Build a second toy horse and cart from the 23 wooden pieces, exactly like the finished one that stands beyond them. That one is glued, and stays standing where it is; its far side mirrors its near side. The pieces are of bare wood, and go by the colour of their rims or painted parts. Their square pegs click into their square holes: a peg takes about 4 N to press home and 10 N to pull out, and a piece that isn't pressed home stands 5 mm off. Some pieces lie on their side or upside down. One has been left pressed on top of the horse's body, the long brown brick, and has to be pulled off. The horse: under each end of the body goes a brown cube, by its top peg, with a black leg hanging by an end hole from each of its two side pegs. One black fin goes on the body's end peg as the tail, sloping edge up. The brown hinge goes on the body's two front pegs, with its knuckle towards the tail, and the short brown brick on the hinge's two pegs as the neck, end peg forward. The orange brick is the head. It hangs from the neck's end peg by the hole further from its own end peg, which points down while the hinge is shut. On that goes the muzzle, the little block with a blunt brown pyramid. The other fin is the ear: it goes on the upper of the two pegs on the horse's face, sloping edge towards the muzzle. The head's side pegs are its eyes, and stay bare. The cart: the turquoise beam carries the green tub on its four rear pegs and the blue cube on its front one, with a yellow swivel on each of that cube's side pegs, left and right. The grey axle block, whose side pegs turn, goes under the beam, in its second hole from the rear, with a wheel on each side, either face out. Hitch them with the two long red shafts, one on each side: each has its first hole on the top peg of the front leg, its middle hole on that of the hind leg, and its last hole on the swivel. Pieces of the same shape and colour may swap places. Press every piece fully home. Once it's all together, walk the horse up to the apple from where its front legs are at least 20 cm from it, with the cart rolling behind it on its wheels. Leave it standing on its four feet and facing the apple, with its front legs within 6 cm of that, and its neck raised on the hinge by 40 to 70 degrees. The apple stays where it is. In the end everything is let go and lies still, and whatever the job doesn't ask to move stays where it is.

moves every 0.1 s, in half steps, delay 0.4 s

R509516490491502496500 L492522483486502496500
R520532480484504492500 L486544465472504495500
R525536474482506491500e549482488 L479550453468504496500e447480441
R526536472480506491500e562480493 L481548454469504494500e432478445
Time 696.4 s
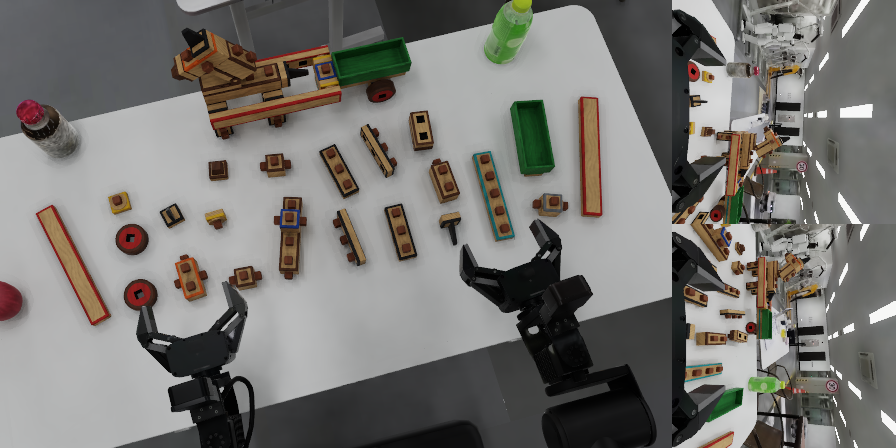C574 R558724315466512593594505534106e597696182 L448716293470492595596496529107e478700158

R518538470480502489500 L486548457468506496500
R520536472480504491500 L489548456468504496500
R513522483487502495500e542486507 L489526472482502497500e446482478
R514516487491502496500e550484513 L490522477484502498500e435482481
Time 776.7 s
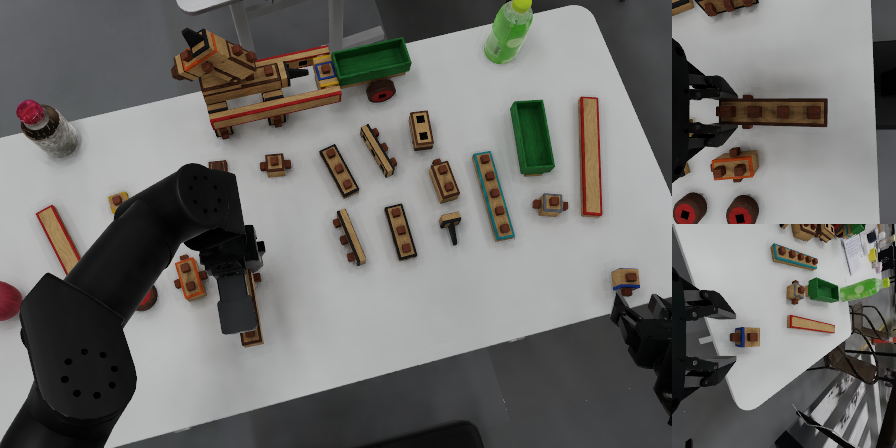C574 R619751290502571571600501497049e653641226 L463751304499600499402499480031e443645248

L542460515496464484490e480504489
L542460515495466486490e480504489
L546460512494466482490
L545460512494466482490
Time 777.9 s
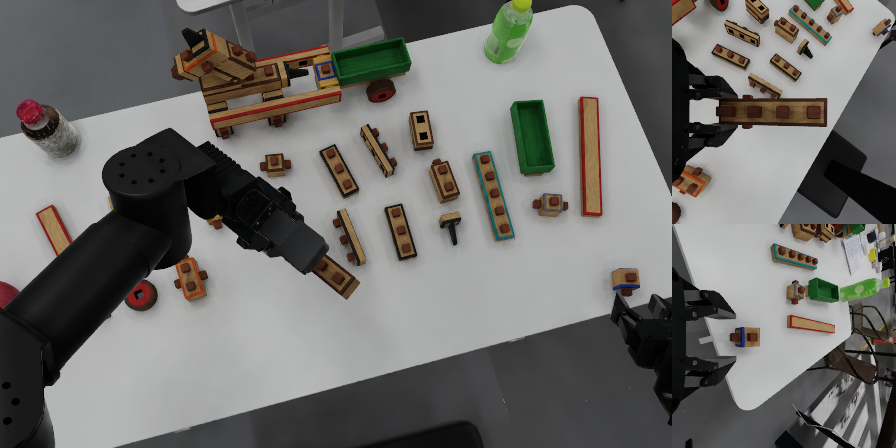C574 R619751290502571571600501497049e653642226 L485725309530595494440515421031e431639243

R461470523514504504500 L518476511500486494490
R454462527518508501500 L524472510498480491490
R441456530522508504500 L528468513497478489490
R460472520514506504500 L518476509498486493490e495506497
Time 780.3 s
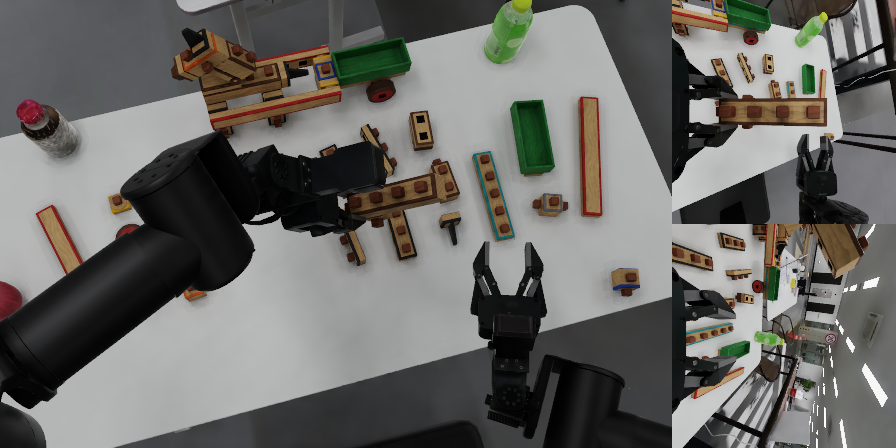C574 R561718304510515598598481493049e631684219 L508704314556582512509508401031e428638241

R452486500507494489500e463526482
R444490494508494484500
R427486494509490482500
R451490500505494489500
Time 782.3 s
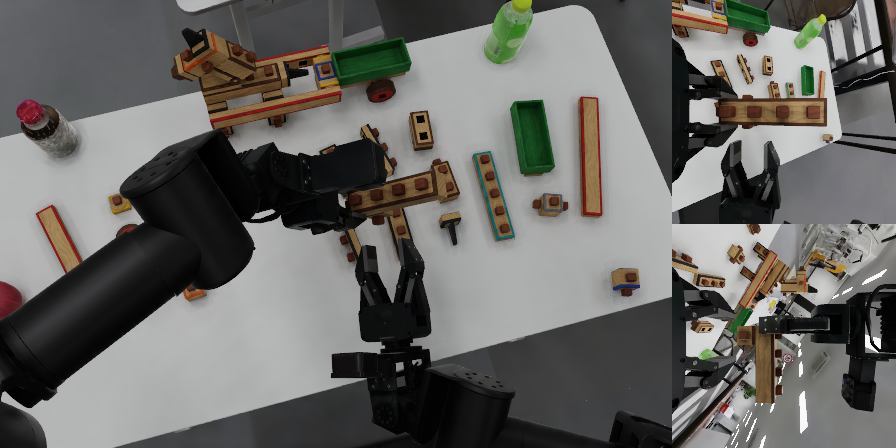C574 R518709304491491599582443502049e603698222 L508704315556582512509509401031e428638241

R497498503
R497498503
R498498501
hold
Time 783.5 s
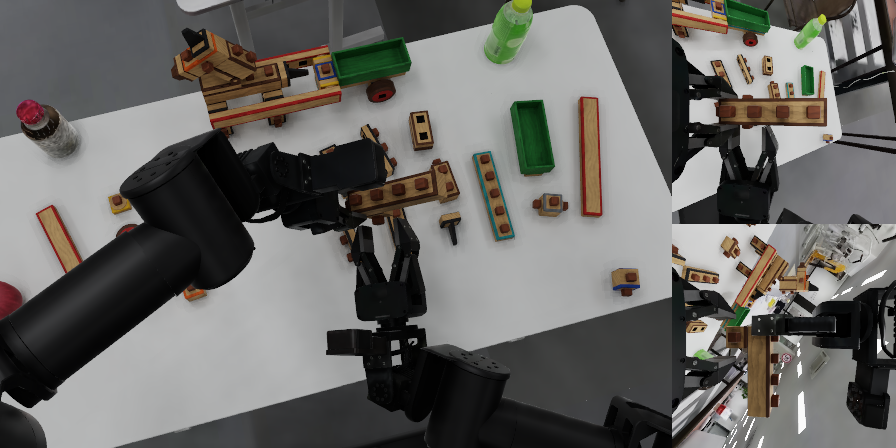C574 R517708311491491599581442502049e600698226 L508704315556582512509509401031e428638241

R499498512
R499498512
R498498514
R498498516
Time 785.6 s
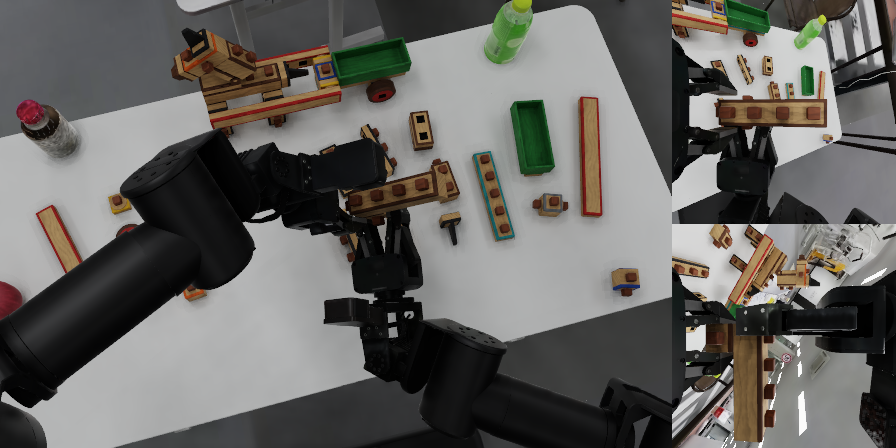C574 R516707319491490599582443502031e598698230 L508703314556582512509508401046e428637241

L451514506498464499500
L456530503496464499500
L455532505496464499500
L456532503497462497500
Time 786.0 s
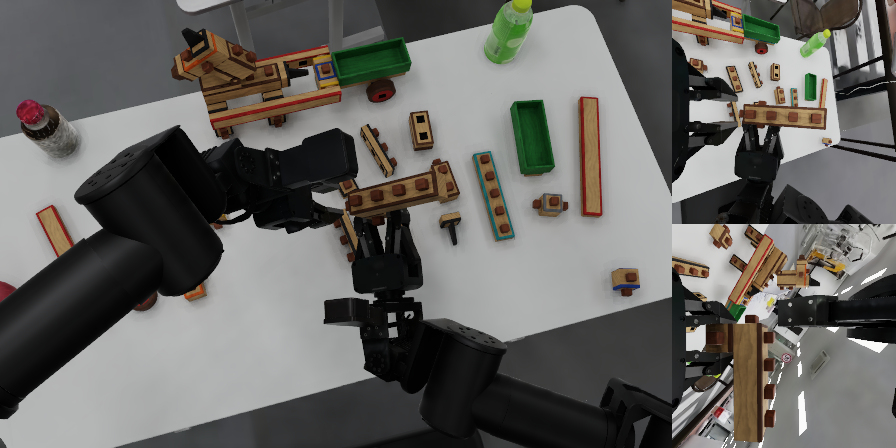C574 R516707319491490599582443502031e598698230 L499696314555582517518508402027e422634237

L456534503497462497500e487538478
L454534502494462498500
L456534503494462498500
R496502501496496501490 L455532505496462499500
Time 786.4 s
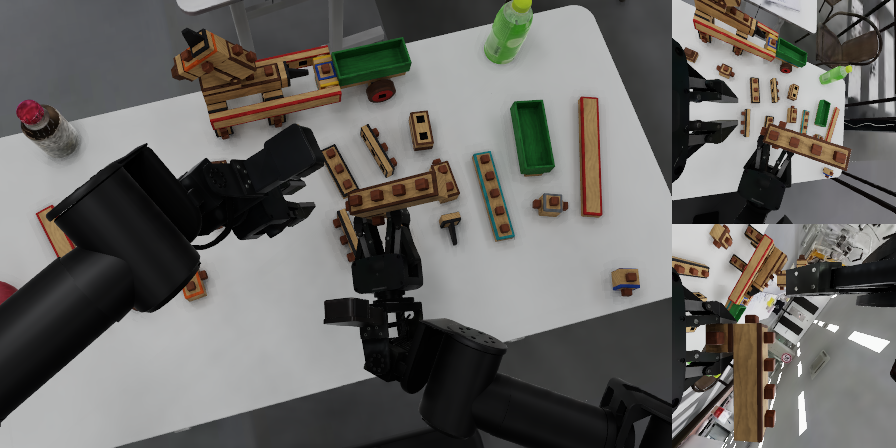C574 R516707319491490599582443502031e598698230 L489701316549582530544507411025e418637232

R493502502491492504490 L453534504496462499500
R487502503483486510490 L453536504497462497500
R483502502476480514490 L451536504497462497500
R481500501474478514490 L452536502496462499500
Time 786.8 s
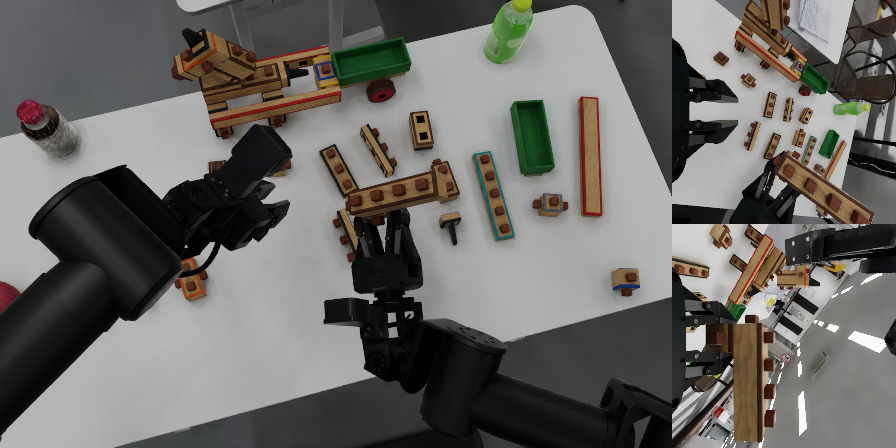C574 R515708319489492599582443504031e599697230 L478707318537582542570505429025e416644228

R483498502476480514490 L453534504496462499500
R483500502476480514490 L453534504495462497500
R481500503473478516490 L451536504497460497500e508540486
R483498504473478516490 L451536504496460499500e510542486
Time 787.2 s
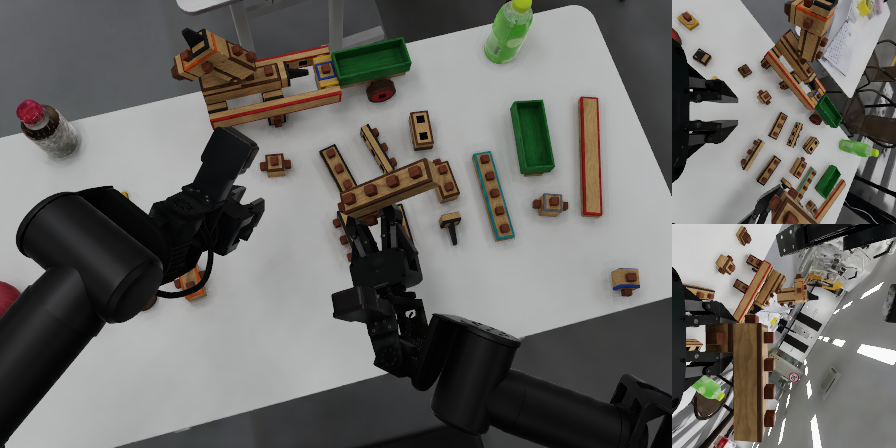C574 R511709319476507597584452525031e602696231 L468714319525583550587503451025e415650225

R482496506476480514490 L458538502495462497500
R482496506476480514490 L457538505497462497500
R482496506476478514490 L455540505496462499500
R483496508476480514490 L456544501494462498500
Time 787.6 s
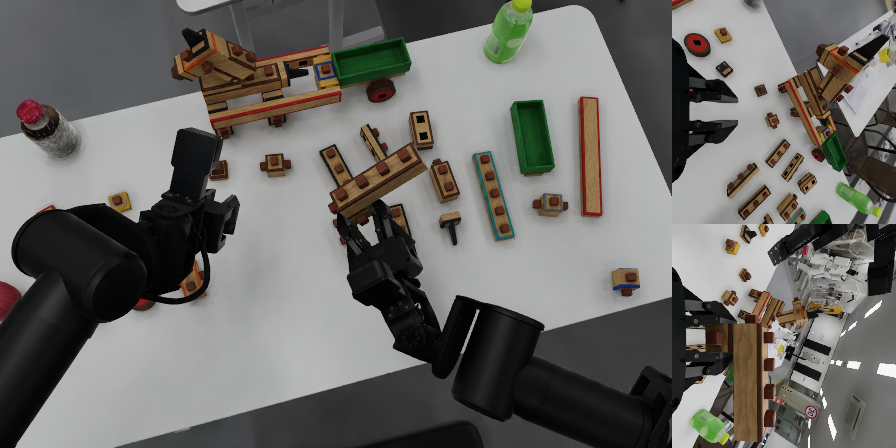C574 R507711318461521589583467545031e606695232 L459719321512584553597502475025e416655223

R483498510474480514490 L456544503497462497500
R481498508474480514490 L456552503497462497500
R485498511476480512490 L456558501496462499500
R485498509478482513490 L461564500496466499500
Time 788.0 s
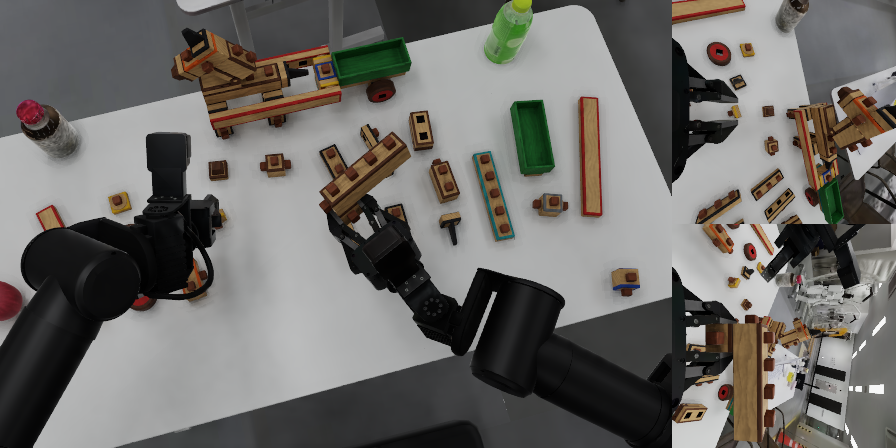C574 R502712318444533576577487563031e608693235 L449726322498585553600501503025e418661221

R487498511480484511490 L465568499497468497500
R488498507483486508490 L471558499496474499500
R486498507481486510490 L480548497496480499500
R480498505476480514490 L482540499498484499500
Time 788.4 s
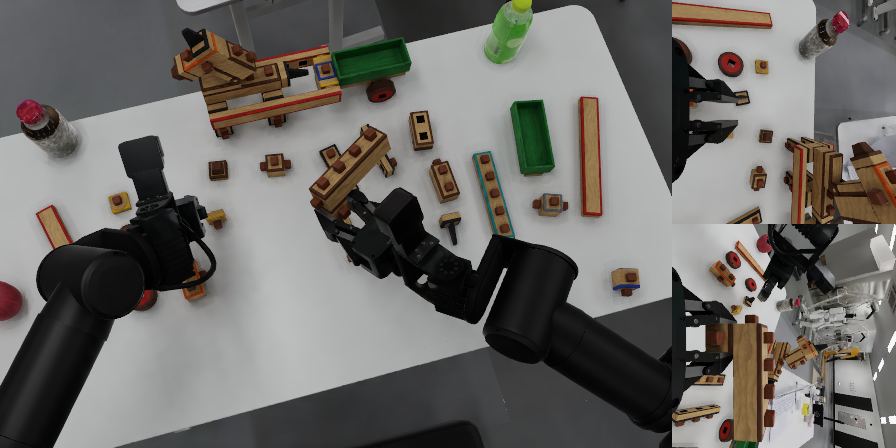C574 R498712318429540558566508575031e608691239 L440735324484586549595500530025e422667221

R489498510485488509490 L488526499498490499500
R489496512486490507490 L499512498
R477498500476482512490
R478498507474480514490
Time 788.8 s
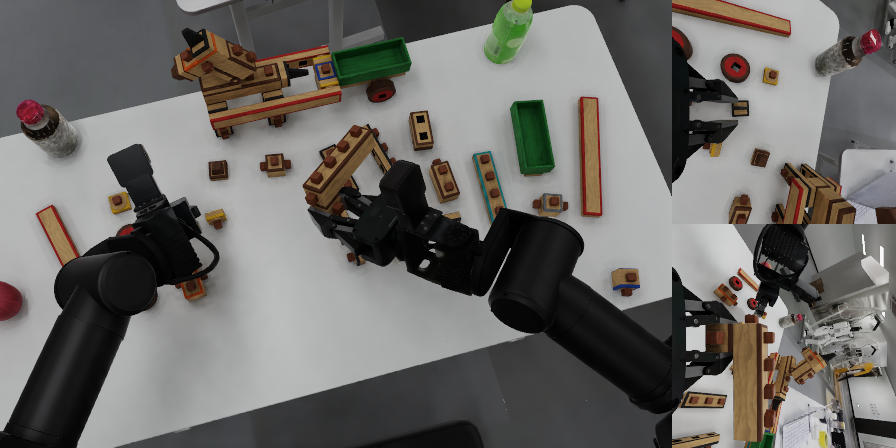C574 R495713317419542542554525580031e607689243 L434746325477586545589500546025e426671223

R479498509474478514490
R487498509485488509490
R488498507488492507490
R482498497483486510490
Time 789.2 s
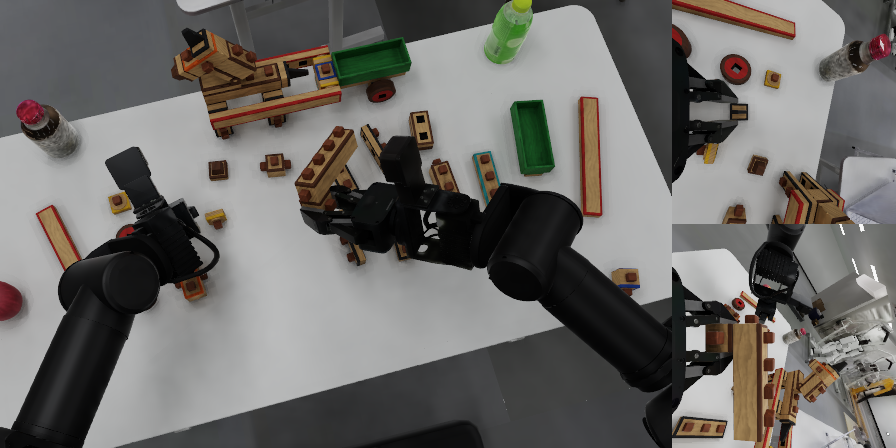C574 R491714318411540522540544581031e603687249 L433748325476587544587500549025e427672223

R484498504483486510490
R484498506483486510490
R483500502481486510490
R483498502481486508490
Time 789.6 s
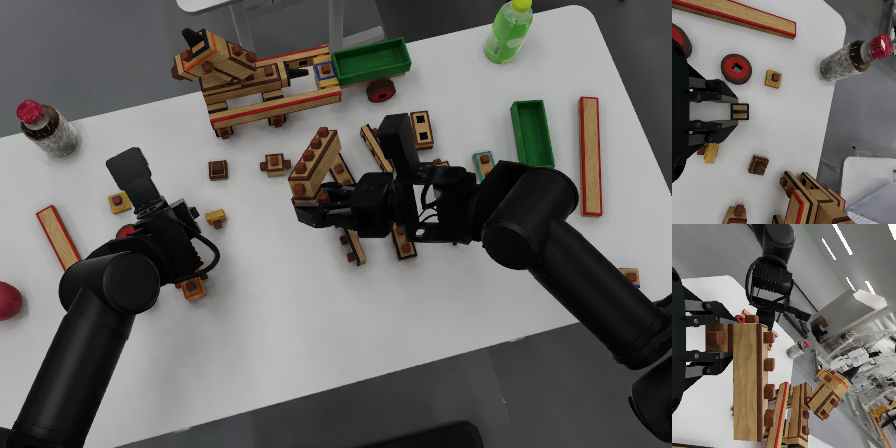C574 R489714318407536510529554578031e599685254 L433748324476587543587500549025e427672223

R489496503490492506490
R493494504
R496498501
R496498501
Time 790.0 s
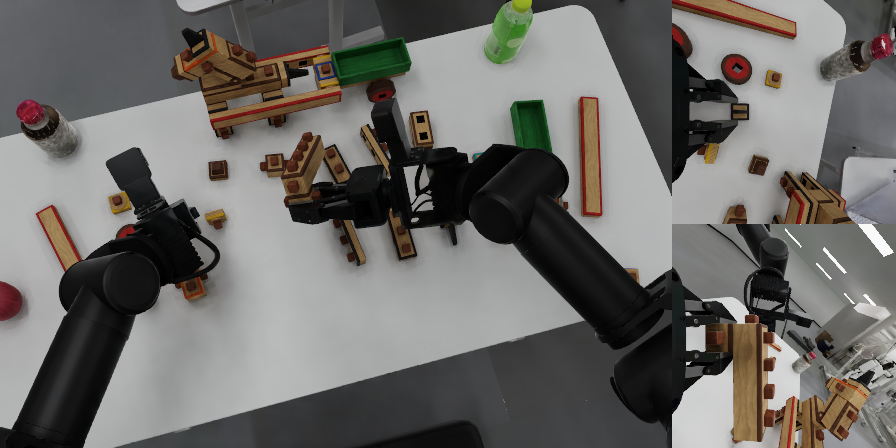C574 R486715318404529493516568572031e593682259 L433748324476587543587500549025e428672223

R498496501
R498496499
hold
hold
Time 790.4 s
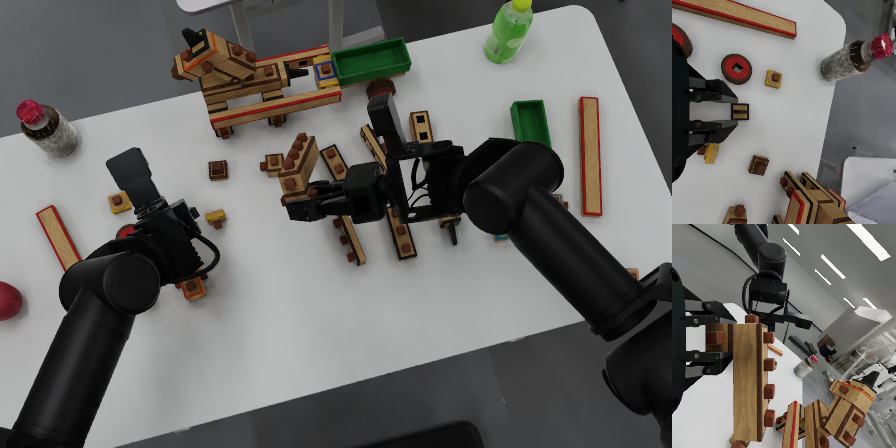C574 R485715318404528493515569571031e591681261 L433748324476587543587500549025e428672223

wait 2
L496514507
L493524513
L491526512
L491520510
L494514509
L494512509
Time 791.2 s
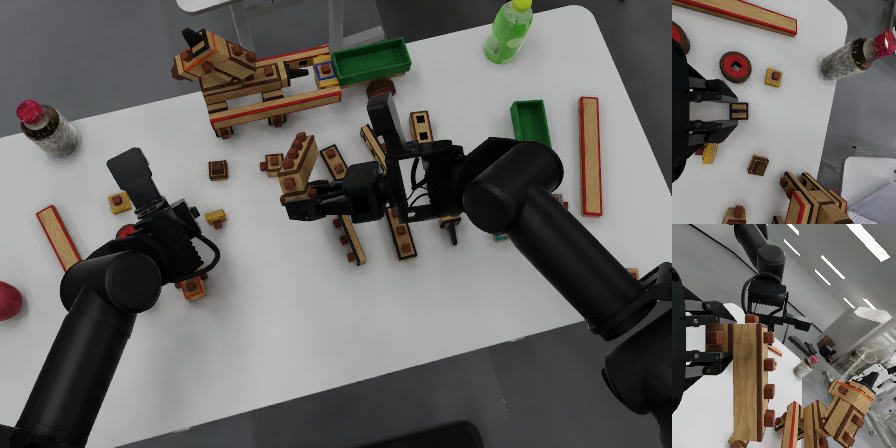C574 R485714318404528493514569571031e591681261 L433750325476587543587499549025e429672224

L494510509
L494510507
L494510509
L494508507
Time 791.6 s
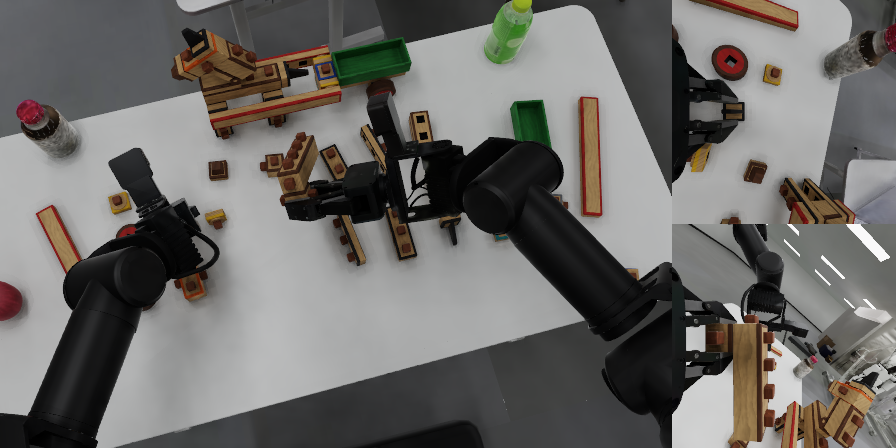C574 R485714318404528493514569571031e591681261 L432755327476587543587499549025e432672227

L495502503499498502476
L498500501499500502476
L499500502500500500486
L498500501500500500495
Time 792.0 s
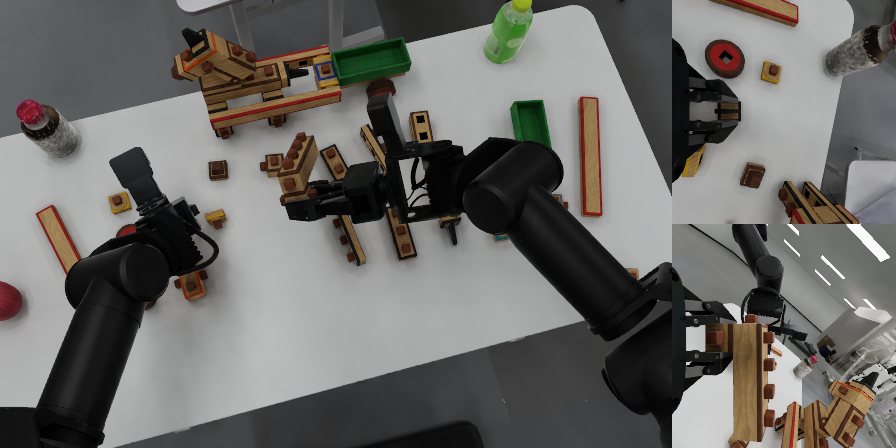C574 R485714318404528493514569571031e591681261 L431757328476587543587499549025e434672229

L498500499500500500495
L498500499500500500495
hold
hold
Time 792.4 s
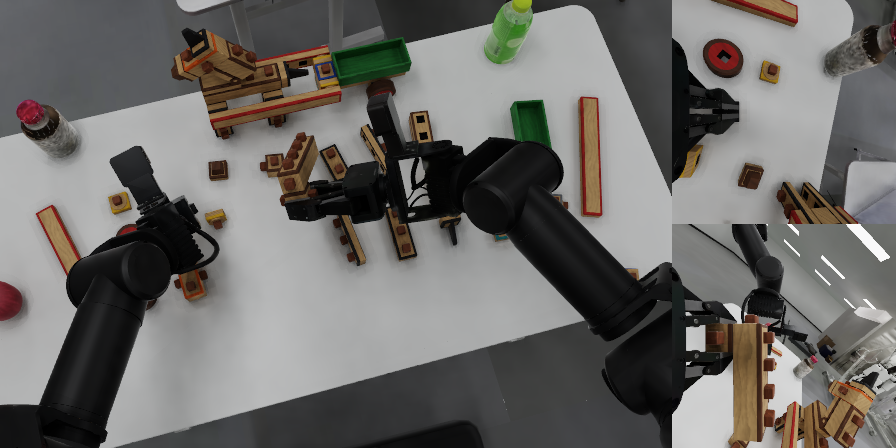C574 R485714318404528493514569571031e591681261 L431757329475587543587500550006e434672229

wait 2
L498478499
L498454499
L512434501508502500495
L527426499515506500495
L551430486521510499495
L565428480527510499495
L577430473530512497495
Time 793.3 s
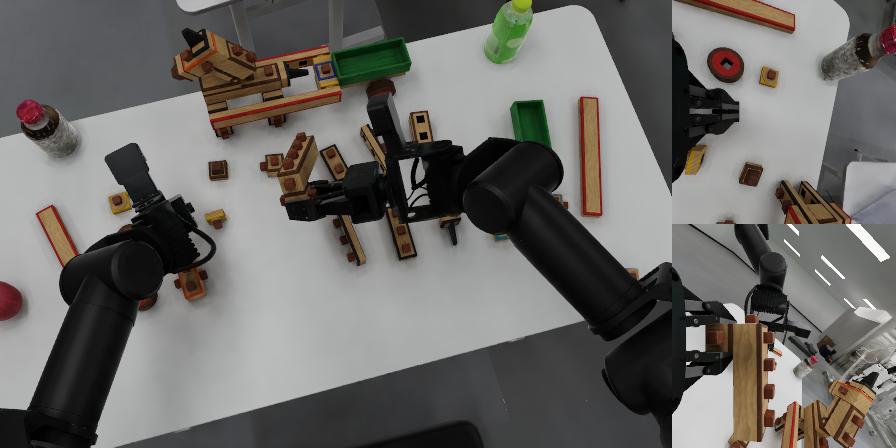C574 R485714318404528493514569571031e591681261 L431749328475586544587500549006e430672225

L579430473530514497495
L577430473532514498495
L575428472532512498495e492522450
L576430470530512497495e497522456
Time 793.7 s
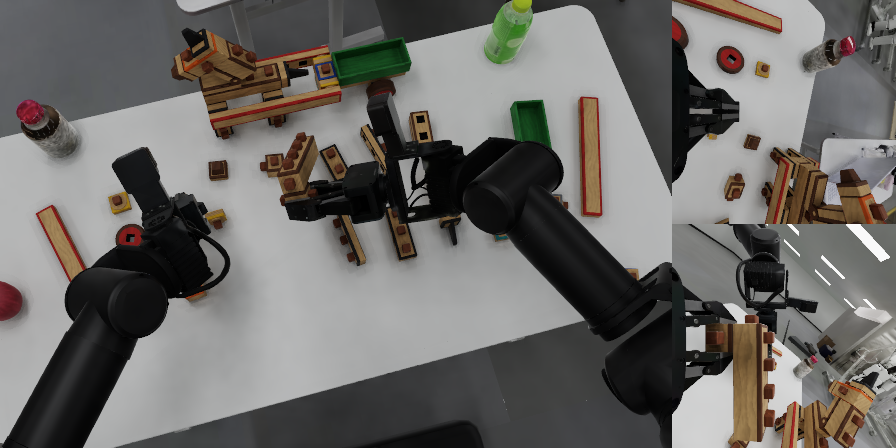C574 R485714318404528493514569571031e591681261 L443734325479576561590491542006e422673215

L577428473530512495495
L575426474530512497495
L577428473530512497495
L575432472530512497495
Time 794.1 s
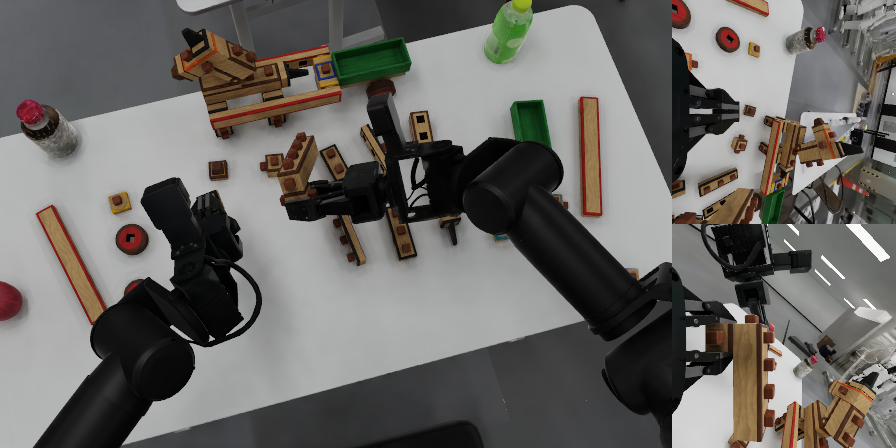C574 R485714318404528493514569571031e591681261 L458719320486560578594482530006e419676206

L571436473528512497495
L563448479523510498495
L557456486521510497495
L536482497513506499495
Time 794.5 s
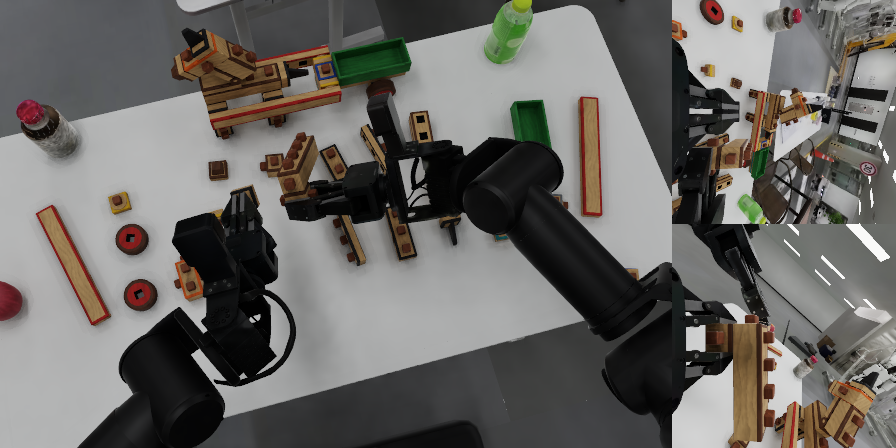C574 R485714318404528493514569571031e591681261 L471705316493543590595476519006e419678201

L515504506e516516500
L506512510e515514500
L501510511
L501508511
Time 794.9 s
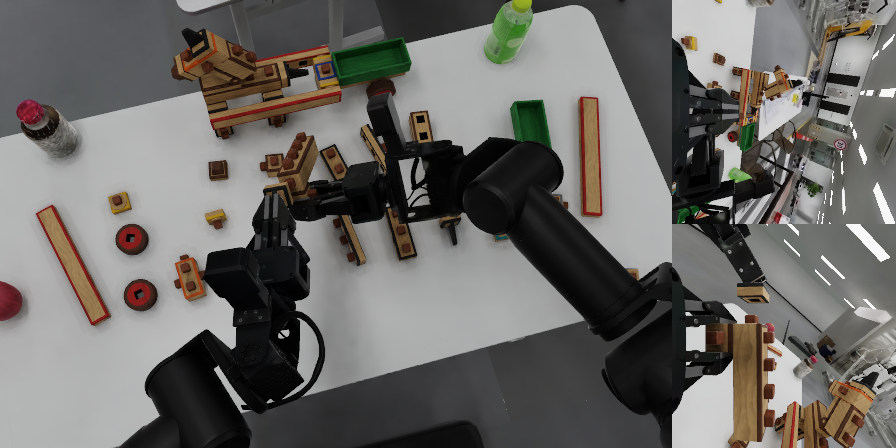C574 R485714318404528493514569571031e591681261 L483694313500527596596474508006e422681200

L502504509
L501500504
L499496502
L499496502
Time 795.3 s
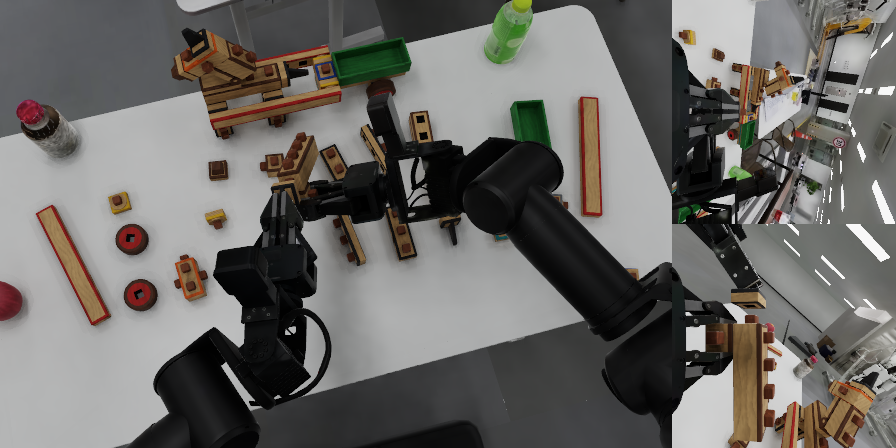C574 R485714318404528493514569571031e591681261 L484696315500527596596474508006e424683200

L499496502
L499496502
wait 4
L499500502501500498495
L501502504
L501508504
L501506502
hold
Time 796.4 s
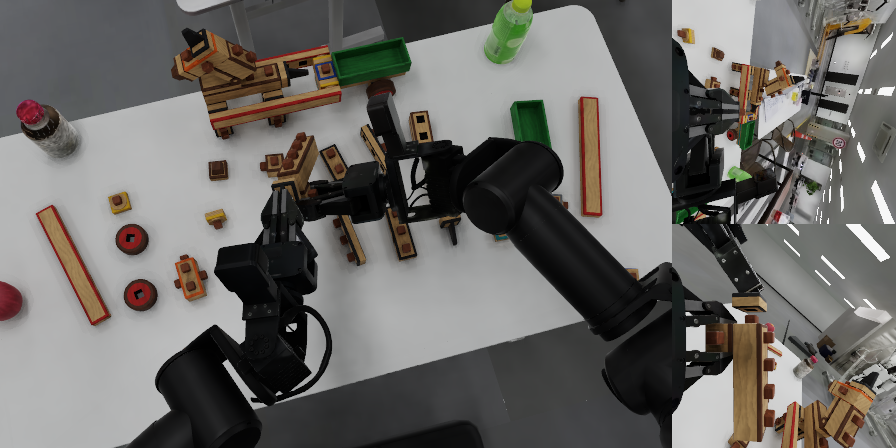C574 R485714318404528493514569571031e591681261 L484696316500527596596473508006e424683200

hold
hold
L502502499
L503500497
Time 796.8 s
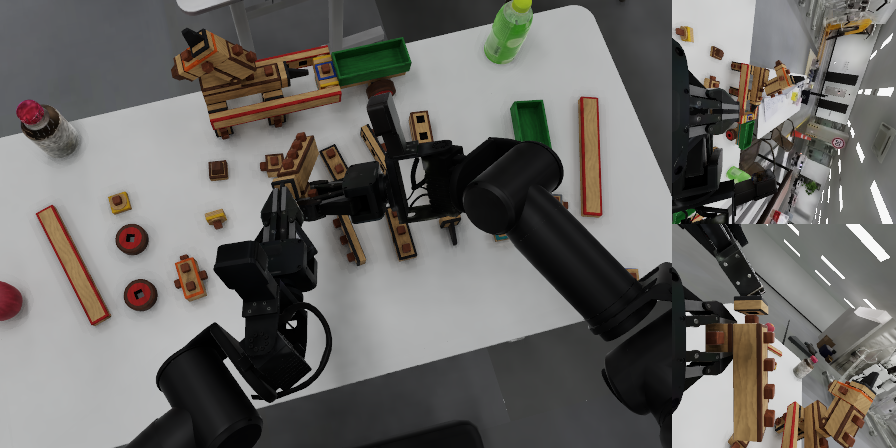C574 R485714318404528493514569571031e591681261 L484697316500527596596473508006e425684201

L503502497
L502504499
L500504500
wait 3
L500502500
L499504502
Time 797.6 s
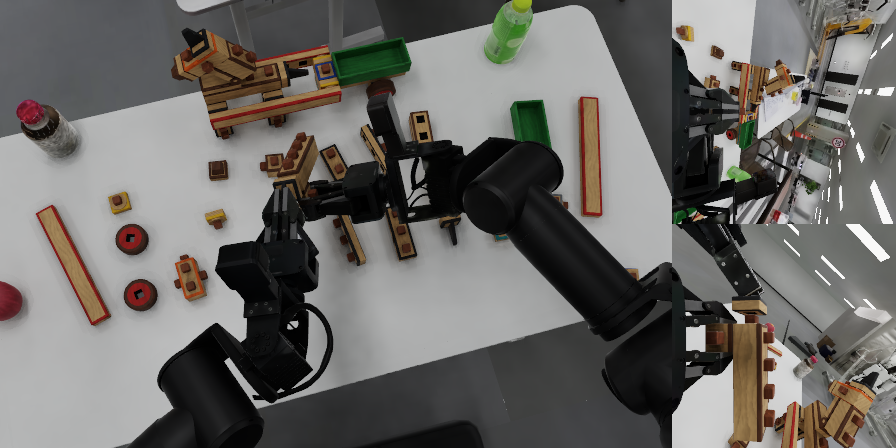C574 R485714318404528493514569571031e591681261 L485697316500527596596473508006e425684201

L501504502
L501504502502500499495
L501504502
L501506502
L502510507
L504514509
L503516511
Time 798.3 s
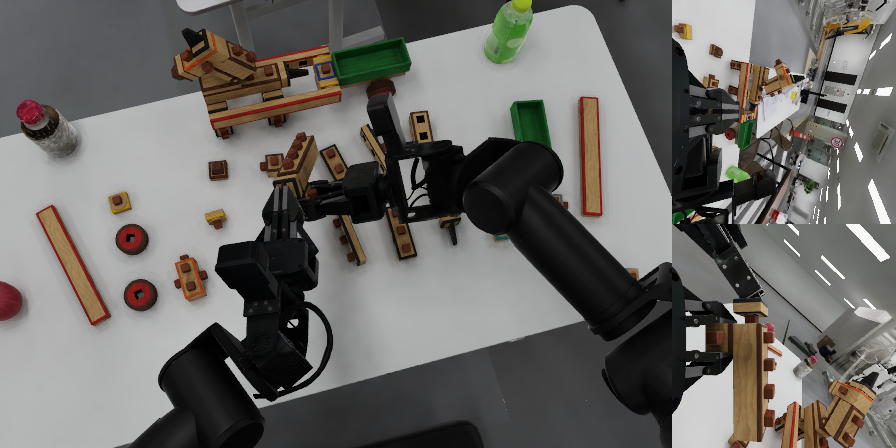C574 R485714318404528493514569571031e591681261 L485698317500526597596472508006e425684201

L503518511498502499495
L504518509494500498495
R497494497 L502516507492496498495
R493492494 L501514504497498503495
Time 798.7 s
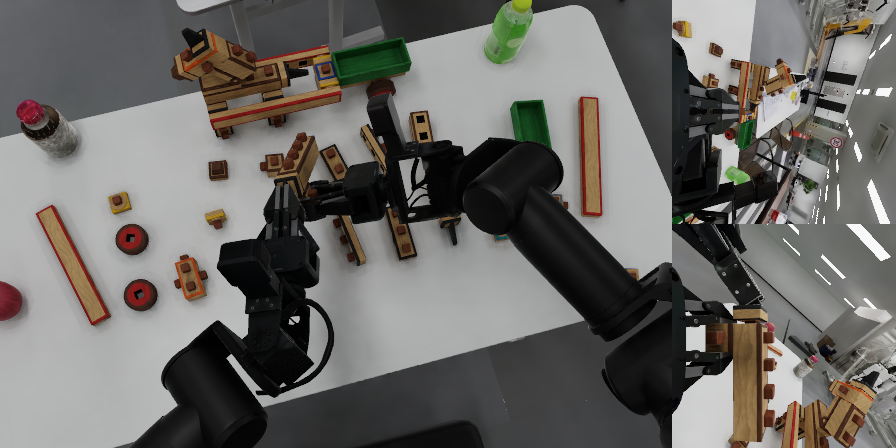C574 R485714318404528493514569571031e591681261 L485700319500525597596472508006e427685201

R491490494 L498512501504504509495
R492490492 L496512499501504502495
R490490491 L496514499498504493495
R490490491 L494496492496498499495
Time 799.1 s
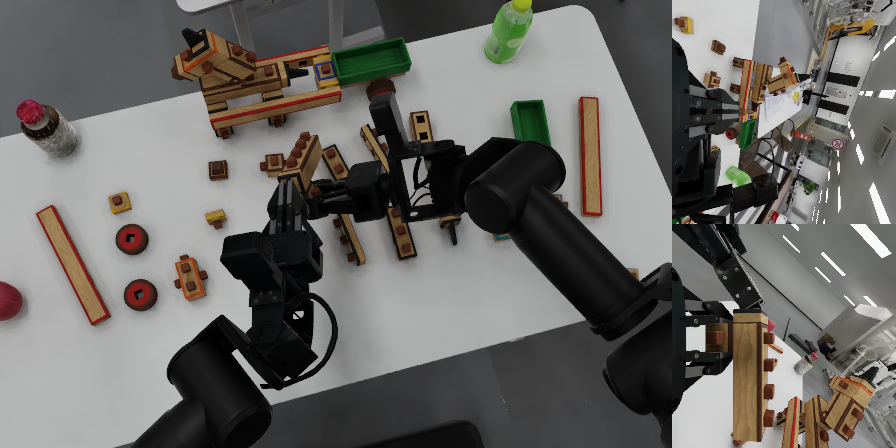C574 R486715319405529494516568571031e591681261 L486701320500527596595471508006e428686202

R490490491 L492478483498494506495
R493490496 L495480488
L501492496
R505506505 L502498499
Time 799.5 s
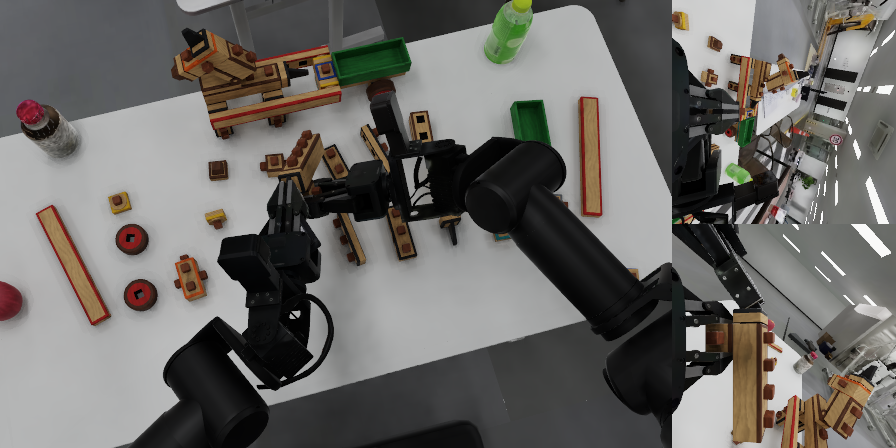C574 R486715319405529494516568571031e591681261 L486701320502525597595470506006e427685202

R505506505 L502498499
R505504503 L504498499
R505504503 L504498499
R503504503 L502496499
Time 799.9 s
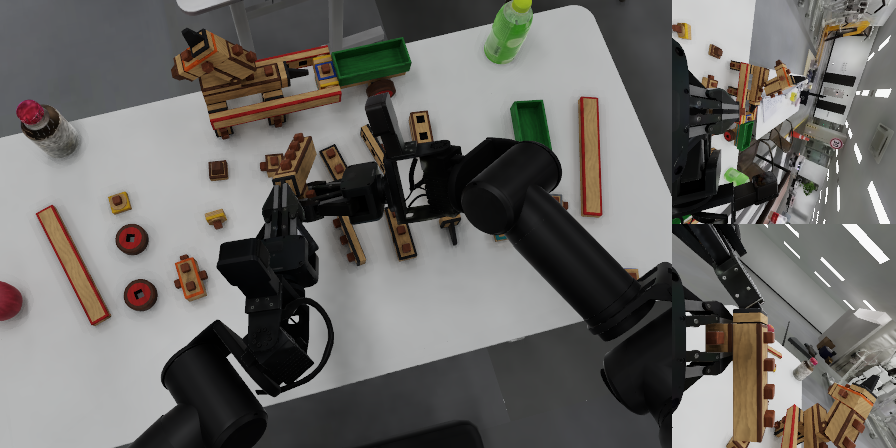C574 R484713318404527492513569571031e591681261 L484699318499526597596473508006e426685201

R503504503 L502496499
R503504503 L502498499
R503504503 L504498499
R503504503 L504496501
R503504505 L502498501
R503504503 L502498499
R501502502 L502498501500500500519
R500500500 L500500500500500500519
R499498498 L500496475500500500514
R498498493 L498490452
R500500494 L487490437498502501527
R500498494 L476490434495506503526
R500500494 L477496453495506503517
R493500488506498502490 L464496464495510505500
